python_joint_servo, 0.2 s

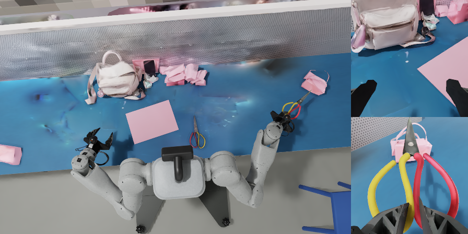R joints -126 -61 133 -111 58 31 -34, 283 -654 148, 53 -68 -50, -79 -61 0, 15. L joints 123 -80 -152 -121 1 28 -82, 257 396 172, 75 -33 -57, -40 -92 1, 82. Camera -6 -7 1615, 21 0 -98, -8 -100 -2
right.servo_j([-2.198, -1.069, 2.316, -1.932, 1.017, 0.549, -0.585])
right.gripper.move(0.015)
left.servo_j([2.150, -1.405, -2.655, -2.103, 0.012, 0.483, -1.431])
left.gripper.move(0.082)

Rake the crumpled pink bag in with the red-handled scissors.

right.servo_j([-2.179, -1.048, 2.306, -1.876, 1.014, 0.537, -0.559])
right.gripper.move(0.000)
